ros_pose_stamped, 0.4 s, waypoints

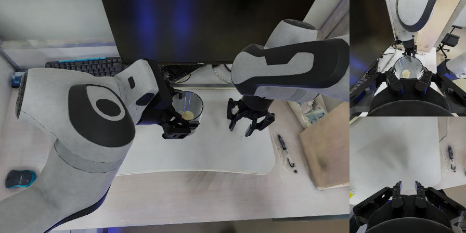R 394 -233 131, -32 21 -92, -46 -89 -4, 40. L 389 -59 310, 17 -75 -64, -97 -24 3, 73. Camera 149 2 803, 41 -5 -91, -11 -99 1
right_pose: {position: {x: 0.3944, y: -0.2330, z: 0.1313}, orientation: {x: -0.953, y: 0.230, z: 0.184, w: 0.067}}
right_gripper: {position: 0.0399}
left_pose: {position: {x: 0.3887, y: -0.0587, z: 0.3097}, orientation: {x: 0.717, y: -0.554, z: 0.326, w: 0.270}}
left_gripper: {position: 0.0725}

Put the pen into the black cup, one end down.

right_pose: {position: {x: 0.3825, y: -0.3183, z: 0.1437}, orientation: {x: -0.988, y: 0.044, z: 0.145, w: 0.017}}
right_gripper: {position: 0.0401}
left_pose: {position: {x: 0.3821, y: -0.1078, z: 0.2364}, orientation: {x: 0.713, y: -0.562, z: 0.329, w: 0.261}}
left_gripper: {position: 0.0376}
